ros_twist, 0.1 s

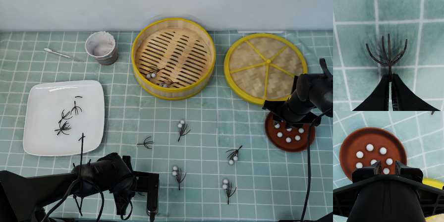R 298 -296 50, 0 0 -100, 35 94 0, 26. L 116 129 22, 1 1 -100, -100 4 -1, 2. Camera -1 0 855, 38 3 -92, 1 -100 -3

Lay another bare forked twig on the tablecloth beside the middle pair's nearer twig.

right_twist: {linear: {x: 0.000, y: 0.000, z: 0.000}, angular: {x: 0.00, y: 0.00, z: 0.00}}
right_gripper: {position: 0.025}
left_twist: {linear: {x: 0.000, y: 0.000, z: 0.000}, angular: {x: -0.03, y: -0.02, z: 0.04}}
left_gripper: {position: 0.015}
